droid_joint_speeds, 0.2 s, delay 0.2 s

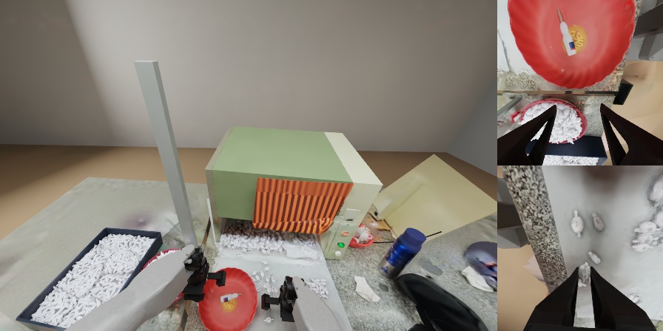R joints 0 -10 23 91 79 -26 86, 436 -99 49, -1 1 -100, 100 -6 -1, 19. L joints 17 45 -42 -101 -41 36 83, 471 242 152, 0 0 -100, -100 0 0, 70. Torso joints -158. Base. Camera 152 60 912, 85 1 -53, 2 -100 2

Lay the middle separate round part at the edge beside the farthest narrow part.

[0.02, -0.11, 0.18, 0.00, -0.15, 0.00, -0.07, 0.92, 0.00, 0.00, 0.00, 0.00, 0.00, 0.00, 0.00, 0.22, 0.000, 0.000, 0.000, 0.00]
